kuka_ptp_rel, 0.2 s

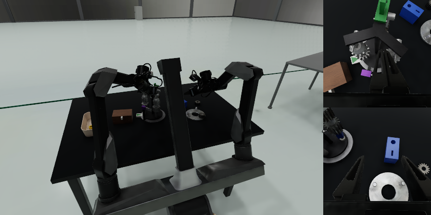R joints 16 74 -43 -27 4 -12, 407 -218 169, 78 36 -51, 42 -91 1, 59. L joints -53 92 -80 5 23 8, 397 38 208, 63 -44 -64, -57 -82 0, 0. Camera -512 246 680, 81 -25 -53, -29 -96 0

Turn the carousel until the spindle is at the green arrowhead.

R: GRIP(60.1)
L: PTP_REL {A1 -2.01, A2 2.59, A3 -2.53, A4 0.22, A5 2.07, A6 -0.57}
